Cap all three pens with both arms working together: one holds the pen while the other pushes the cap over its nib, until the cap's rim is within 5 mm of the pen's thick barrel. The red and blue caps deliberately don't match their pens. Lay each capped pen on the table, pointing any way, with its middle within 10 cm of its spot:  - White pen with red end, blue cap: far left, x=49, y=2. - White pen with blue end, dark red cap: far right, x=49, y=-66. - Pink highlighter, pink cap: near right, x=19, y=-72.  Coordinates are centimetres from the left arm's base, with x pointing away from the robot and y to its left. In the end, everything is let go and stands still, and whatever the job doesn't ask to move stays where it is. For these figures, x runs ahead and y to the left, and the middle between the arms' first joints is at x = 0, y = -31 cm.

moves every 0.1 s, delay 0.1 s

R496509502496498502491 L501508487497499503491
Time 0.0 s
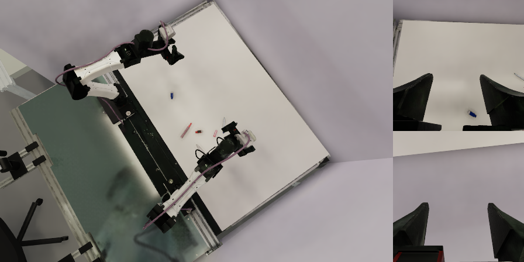C579 R556754301571535561439486578092 L485758403584534542548489413092

R493518504492495504491 L502516475495497507491
R489526507489493506493 L502523464492495510493
R491521505490494505500 L501520470493495508500
R490520506490493505491 L498521475492492509491
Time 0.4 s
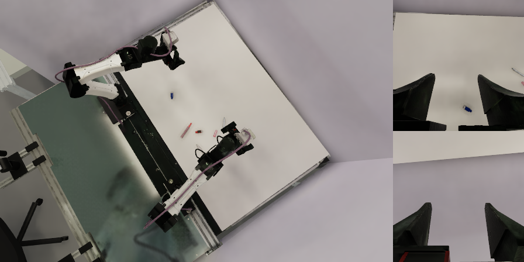C579 R554760302568542561438488578083 L486762394582541540548489413084

R490517506490492504491 L497522477492490509491
R489519508489491504493 L499525469491490511493
R491512507491492503500 L500518474492492508500
R491509508491492503491 L499515476492491508490
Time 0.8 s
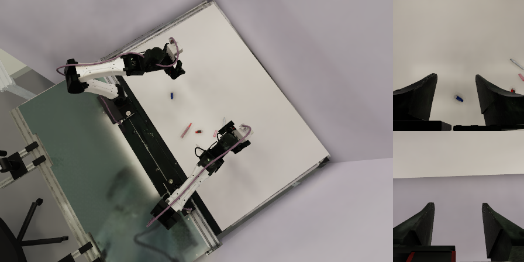C579 R551769303561554559434492575075 L487771384576552539552489415075

R492507508492492503491 L500511477493489507490
R491510510491491503493 L503512469492489508493
R492508508493492502500 L504508474494492505500
R491511507491492503491 L501510476493491506491
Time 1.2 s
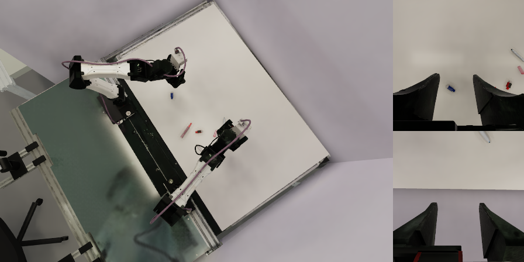C579 R548776305554562557430495572066 L487778374568563538556489418066

R491510508491491503491 L500510476493489506491
R491513510490490504493 L503512469492489508493
R493509508493492503500 L504509473494492506500
R492511507492492503491 L502511475493491507490
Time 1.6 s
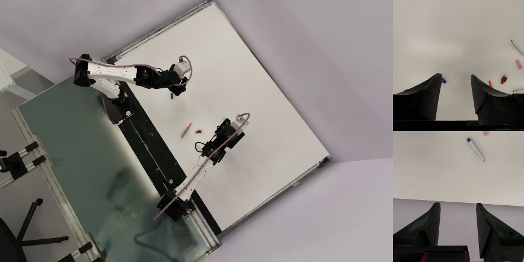C579 R545781306547570554427497568057 L487782367561570537561489421058

R491511507491492504491 L500512475493490507490
R490514510490490504494 L503514467493490508493
R493510509492492503500 L502511473494492506500
R492512507492492504491 L500513474494491507491
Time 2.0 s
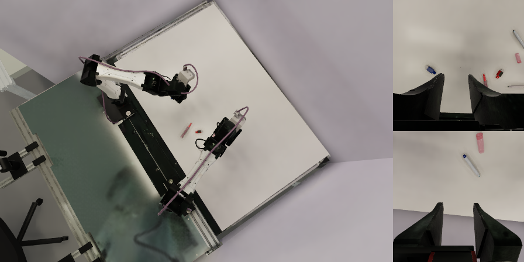C579 R542789308539578548422500563048 L488790356551579534566489425048

R492511507492492504491 L500512474494490507491
R491514509490490505493 L503514465493490509493
R492510508492492504500 L502512471494493507500
R491512507492491505500 L500514471493492508500
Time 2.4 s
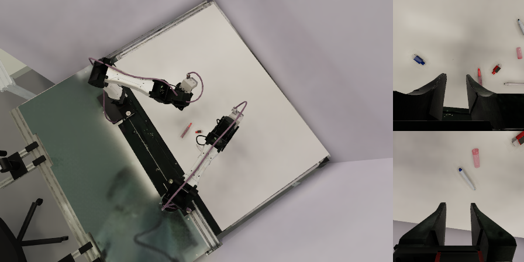C579 R540795309532585543418501558039 L489796347543585532570491430040

R491513506491491505500 L499514470492492509500
R491516508490490506500 L502517462491492510500
R492512507492492504500 L500514467493494509500
R490514506491492505500 L497516468492494510500
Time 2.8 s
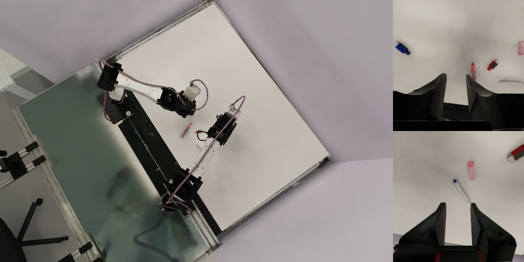C579 R537802311524590536415502552039 L491802338534590528575493434040

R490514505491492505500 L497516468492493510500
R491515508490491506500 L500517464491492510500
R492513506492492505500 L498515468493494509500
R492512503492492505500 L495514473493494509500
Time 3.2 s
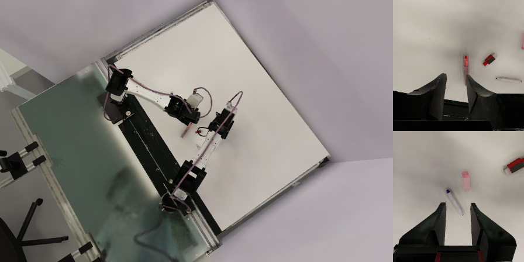C579 R535809313517594528412502547039 L492808328525594523578494438040

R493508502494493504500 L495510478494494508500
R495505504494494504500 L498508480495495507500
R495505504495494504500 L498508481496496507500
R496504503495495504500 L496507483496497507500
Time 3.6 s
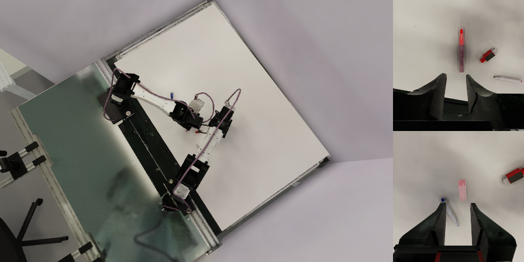C579 R533813313512597522410502543039 L492813322519596519581496441040

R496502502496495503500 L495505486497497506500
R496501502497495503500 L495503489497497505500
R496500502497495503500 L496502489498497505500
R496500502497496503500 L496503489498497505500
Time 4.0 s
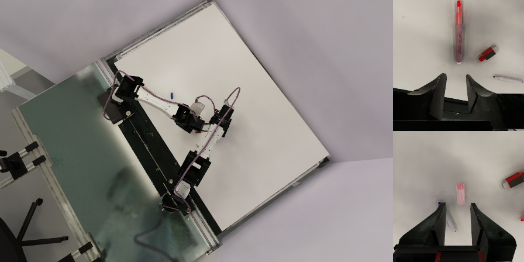C579 R532816313510598519409501540039 L492816319515598516582497442040

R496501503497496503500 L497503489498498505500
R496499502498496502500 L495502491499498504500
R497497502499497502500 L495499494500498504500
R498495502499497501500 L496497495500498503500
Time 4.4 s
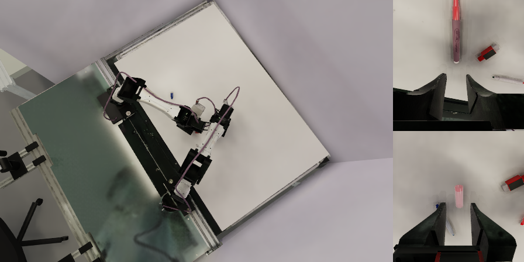C579 R532817314508598517408501539039 L492818317513598514582498443040

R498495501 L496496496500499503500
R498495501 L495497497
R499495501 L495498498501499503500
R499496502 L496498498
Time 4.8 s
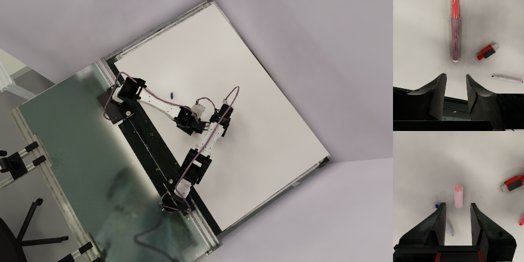C579 R532817314508598516408501538039 L492817316512598514583498444040

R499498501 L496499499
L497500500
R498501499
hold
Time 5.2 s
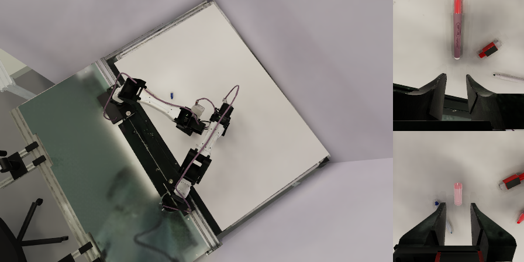C579 R532816314507598516407500537039 L491817316510598515583500444040

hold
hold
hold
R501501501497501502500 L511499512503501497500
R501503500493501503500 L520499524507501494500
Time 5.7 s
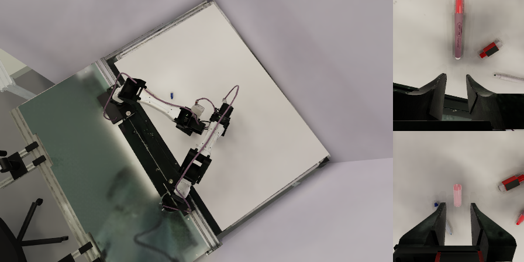C579 R531816314506599516407500537039 L491817316510598515583500445040

R501503500492501503500 L522499527508501494500
R499504496489501504500 L528500534510502492500
R497503492488501505500 L531501538511502491500
R498502493488501504500 L531501537512502491500
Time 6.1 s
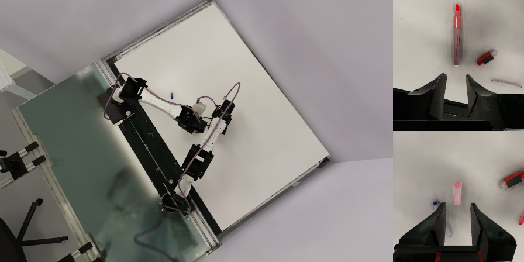C579 R532817316503599510407499536039 L494817320513597519583500444040

R498509492491501503500 L524508528509502492500
R497514490493501501500 L518513518507502494500
R498514491495501500500 L512514512505502496500
R498515491496501500500 L505517511504502498500
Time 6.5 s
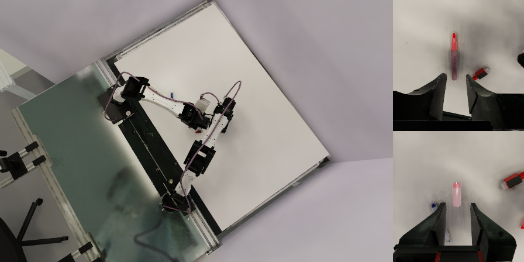C579 R532819316500600504407498536039 L500818326518595525583499444040

R497517489496501500500 L500518512504502499500
R497518489497501500500 L497517512504502500500
R498517490497501499500 L498514512504501499500
R500516493 L500513511503501499500
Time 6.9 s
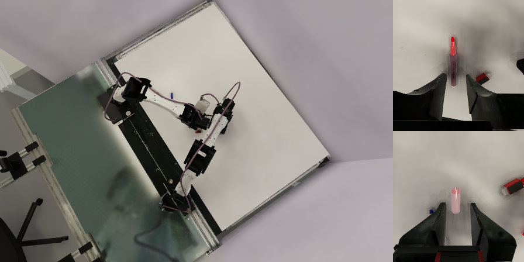C579 R531822315499600502407498536039 L500822326519595525583498444040

R501516495 L500514511503501499500
R501517495 L501515511503501499500
R500515494 L501513511504501500500
R500512493 L500511511504501500500
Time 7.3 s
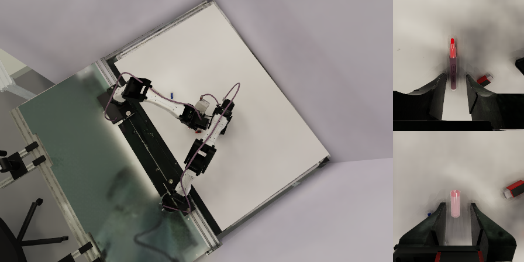C579 R531824315499600502407498536039 L500824326520595525583498444040

R500509494 L500509511504501500500
R500508494 L500509511504501500500
R500508494 L500509511504501500500
R500508494 L500509511504501500500
R500508494 L500509511504501500500
R500508494 L500509511504501500500
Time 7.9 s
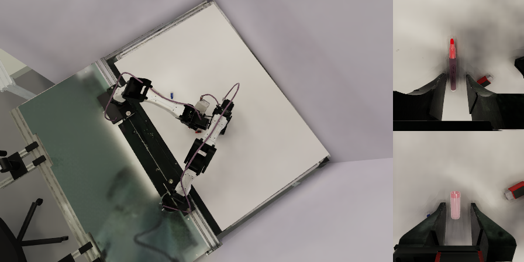C579 R531825315500600502407499536039 L500824326520595525583497444040

R500508494 L500509511504501500500
R499507494 L500509511504501500500
R499507494 L500509511504501500500
R499507494 L500509511504501500500
R499507495 L500509511504501500500
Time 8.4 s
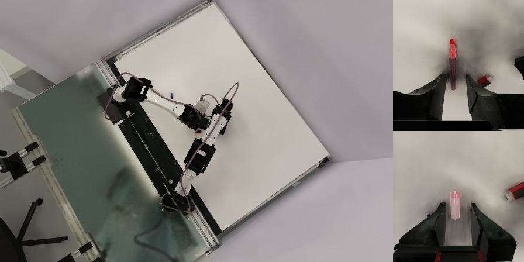C579 R531825315501600501406500535039 L500824326520595525582497443040

R499507494 L499509511504501500500
R499507494499502501461 L499509511503500500461
R499507494499502501461 L499509511503500500461
R498507495499502501474 L501508509502499500474
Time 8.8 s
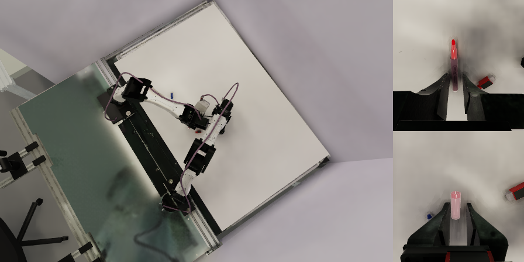C579 R531825315501600501406501535020 L500824327520594526581498442019

R498507495499502502488 L498509508502499501491
R498507496499502502488 L498508508502499501491
R498507496499502502488 L498509508502499501491
R498498496 L498499508
R498489496 L498490508
R497475496 L498477508
R498462496 L499463508
